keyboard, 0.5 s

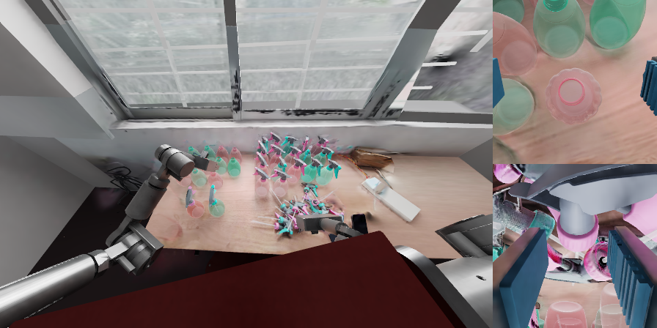R 278 682 214, -2 91 42, -100 1 -6, 33. L -185 541 425, 17 84 52, 94 2 -34, 74. Base. Head -11 51. Camera 754, 0 78 62, 100 0 0

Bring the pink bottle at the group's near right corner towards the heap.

R> x1 L> a3 f75 w5 k1
